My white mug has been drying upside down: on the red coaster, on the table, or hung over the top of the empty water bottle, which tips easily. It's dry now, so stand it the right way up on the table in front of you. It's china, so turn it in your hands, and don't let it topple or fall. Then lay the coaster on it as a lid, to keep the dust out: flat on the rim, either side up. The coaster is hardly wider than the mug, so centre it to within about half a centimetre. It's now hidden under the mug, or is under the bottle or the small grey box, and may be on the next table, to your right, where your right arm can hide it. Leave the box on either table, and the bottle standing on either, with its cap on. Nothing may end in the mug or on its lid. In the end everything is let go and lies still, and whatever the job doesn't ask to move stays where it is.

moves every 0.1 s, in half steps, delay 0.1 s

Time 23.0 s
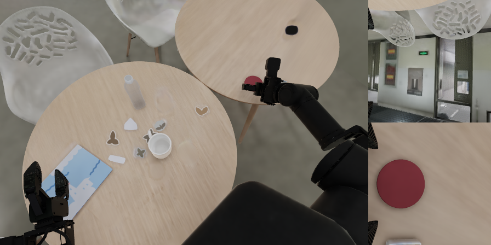C568 R585731392507581559599500488095e606643283 L400656288471503596496400502095e451645147

R501496503
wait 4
R500514507
R501528516
R500548522
R501560530
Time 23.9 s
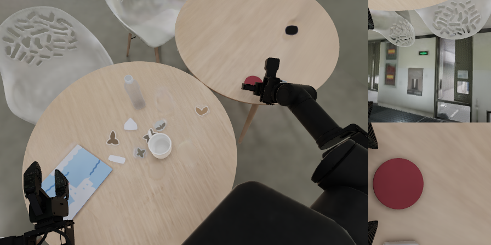C568 R585734394507580559599500488095e604644286 L400656288471503596496400502095e451645147

R499552526
R495538518
R496522519
R498516520
R499506526
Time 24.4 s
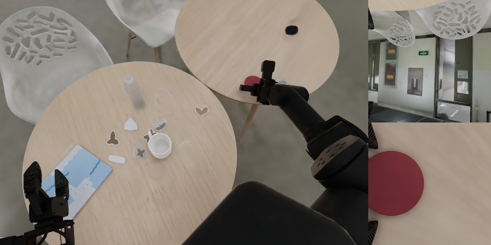C568 R586744400507581559599500488095e596644293 L400656288471503596496400502095e451645147

R501502527
R502502526
R501502523
R501500513500500500487
R501500503500500500487
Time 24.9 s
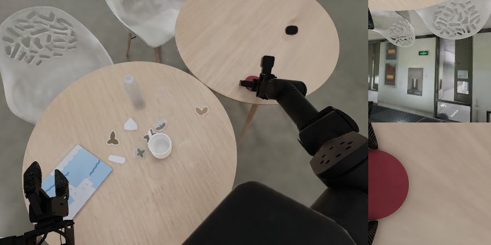C568 R586744406507580559599500488095e591642299 L400656288471503596496400502095e451645147

R499502497499500502489
R499504497499500502490
R499504497499500502490
R499504497500500500490
R501504496
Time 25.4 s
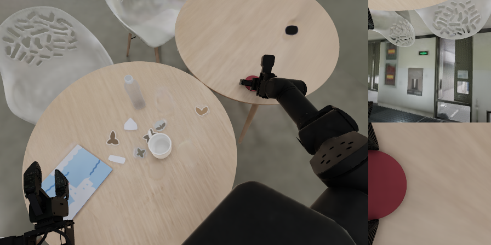C568 R586744407507580559599500488092e591642300 L400656288471503596496400502095e451645147

R499504494
R501504496
R501504496
R501504496
R501504496
R501486496
R499468494
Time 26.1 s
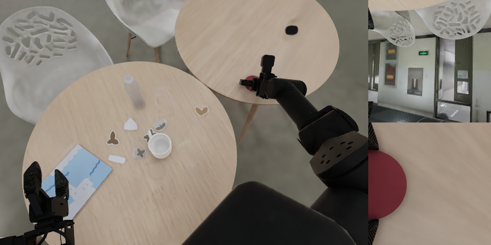C568 R586744406507580559599500488092e592642299 L400656288471503596496400502095e451645147

R481446485500486500490
R462434471503474499490
R437446437504456498490
R415462412501442498490
R405470398499438497490
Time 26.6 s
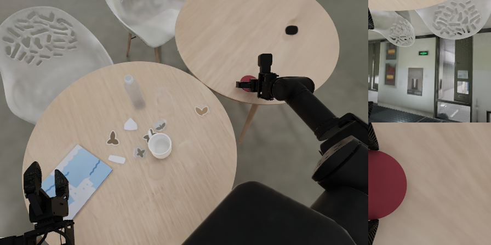C568 R574732397493580559599501510092e605640291 L400656288471503596496400502095e451645147

R406468401499438497490e559470468
R402468399501436498490e549468478
R402464403503438499490
R400466402501436498490
R398466401501436498490
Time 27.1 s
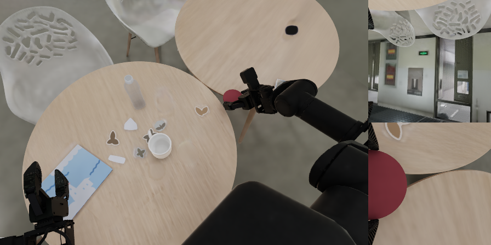C568 R549725372463580547579501561092e618633285 L400656288471503596496400502095e451645147

R396464404503436499490
R396464404503436499490
R396462404501436498490e494480537
R391458408502436501490e482488541
R387456410503438502490
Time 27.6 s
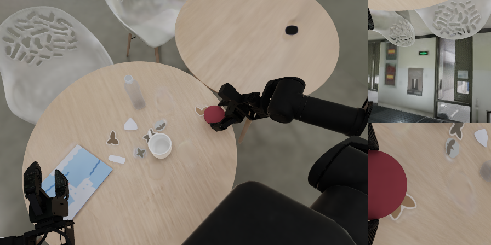C568 R524718346445581519535501594092e620625293 L400656288471503596496400502095e451645147

R389456411503438502490
R393456416503440502490
R398456425505444503490
R421464448504460505490
R442472468502474504490
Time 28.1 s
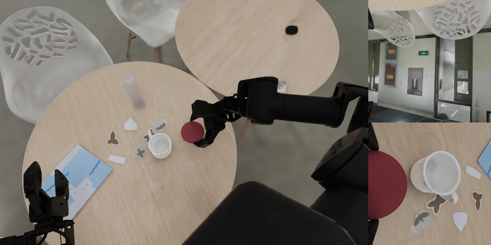C568 R501711323442581490485501599092e611625303 L400656288471503596496400502095e451645147

R471484490503488502490
R484488501
R494492505
R495494504
R495494504
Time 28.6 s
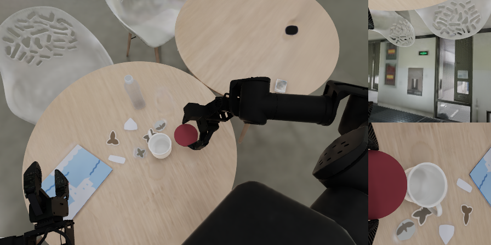C568 R496709320443581486477500597092e607627305 L400656288471503596496400502095e451645147

R496494502
R499496502
hold
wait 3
R485504497
R471508492
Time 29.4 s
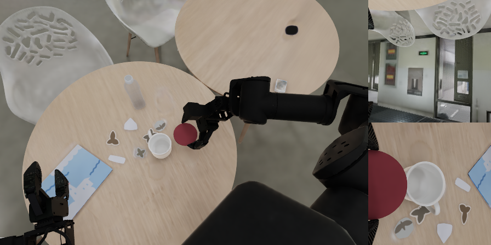C568 R496708321442581487477499597092e606627305 L400656288471503596496400502095e451645147

R444512486
R426514483
R413514479
R413512479
R419514480
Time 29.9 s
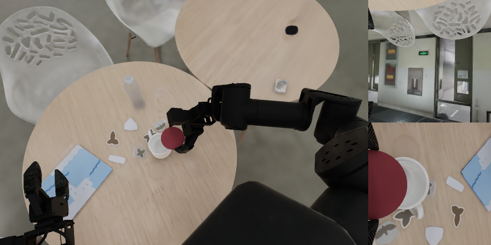C568 R482712318443581487477499597092e595636305 L400656288471503596496400502095e451645147

R425514482
R455518488
R477520494
R496522499
R498516499
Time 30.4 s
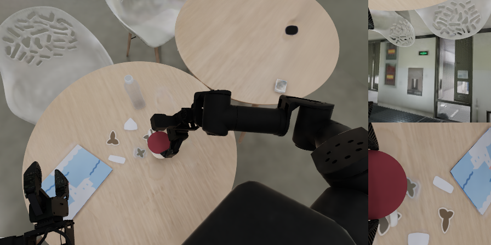C568 R470717315442580487477499597092e584641304 L400656288471503596496400502095e451645147

R500508500
R501504498
hold
hold
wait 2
R500502500498500499514
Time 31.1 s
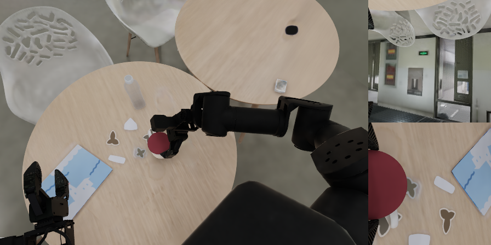C568 R470718315442580487477499597092e583642304 L400656288471503596496400502095e451645147

hold
hold
hold
R500480500
R500462500
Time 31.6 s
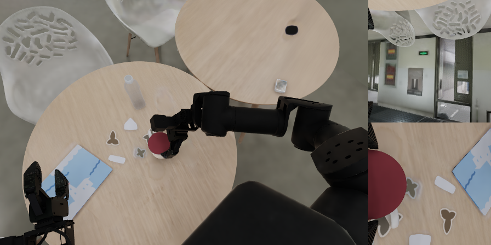C568 R470718315443581486477500597094e583641304 L400656288471503596496400502095e451645147

R510434507
R525420510
R544404518
R561398518
R551420518
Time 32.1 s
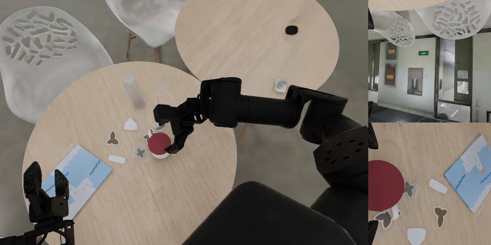C568 R476700316443581485477501597094e589636307 L400656288471503596496400502095e451645147

R536448515
R519478504
R508494503e506502495
Re503508492
hold
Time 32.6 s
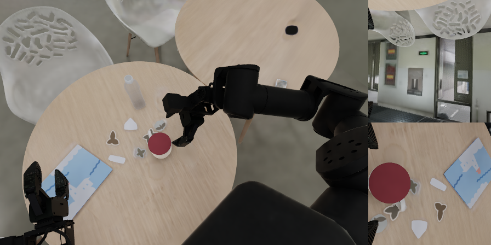C568 R482690318443581486477500597094e595632309 L400656288471503596496400502095e451645147

hold
hold
hold
hold
hold
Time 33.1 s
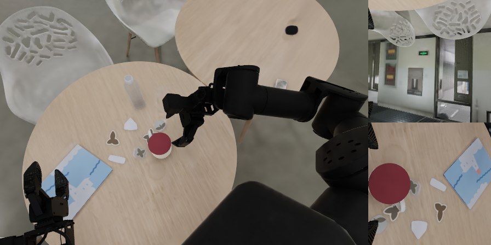C568 R482691318443581486477500597094e595632309 L400656288471503596496400502095e451645147

hold
hold
hold
hold
hold
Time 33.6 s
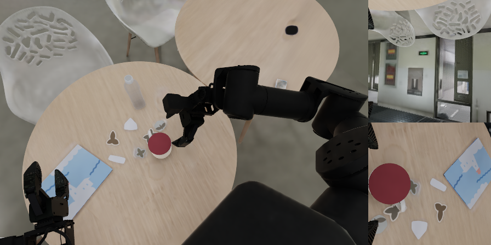C568 R482691318443581486477500597094e595632309 L400656288471503596496400502095e451645147

hold
hold
hold
hold
hold
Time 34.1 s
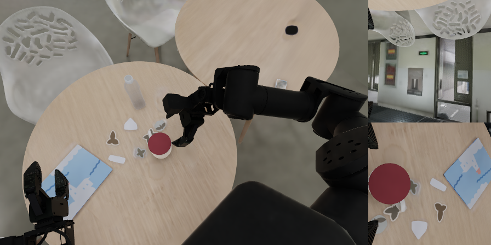C568 R482691318443581486477500597094e595632309 L400656288471503596496400502095e451645147

done
